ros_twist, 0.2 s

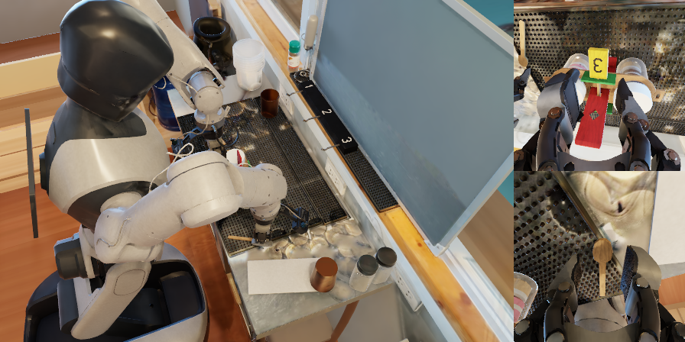R 331 -214 36, 1 0 -100, -47 -88 0, 45. L 269 6 150, 0 -17 -99, 4 98 -17, 37. Camera 106 -749 1082, 22 58 -78, 93 -36 0

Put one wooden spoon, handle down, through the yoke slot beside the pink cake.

right_twist: {linear: {x: 0.001, y: -0.001, z: -0.019}, angular: {x: 0.00, y: 0.00, z: 0.00}}
right_gripper: {position: 0.044}
left_twist: {linear: {x: -0.008, y: 0.003, z: -0.006}, angular: {x: -0.01, y: 0.02, z: 0.01}}
left_gripper: {position: 0.038}
